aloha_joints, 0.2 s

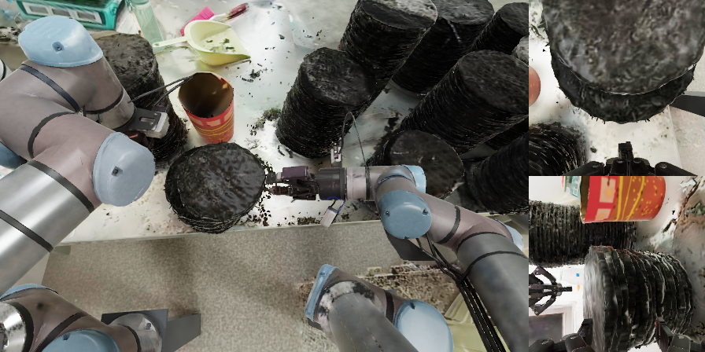R joints 62 -109 147 -90 -25 139, 335 -62 172, 19 92 -34, -6 -33 -94, 67. L joints 60 -104 118 -103 -91 -108, 392 227 218, 0 0 -100, -98 21 0, 0. Camera 82 2 749, 43 -7 -90, -8 -100 4
[1.042, -1.817, 2.053, -1.806, -1.582, -1.878, 0.00, 1.081, -1.903, 2.564, -1.572, -0.445, 2.429, 0.77]

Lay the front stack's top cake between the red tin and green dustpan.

[1.042, -1.817, 2.053, -1.806, -1.582, -1.878, 0.00, 1.085, -1.896, 2.570, -1.562, -0.436, 2.418, 0.77]
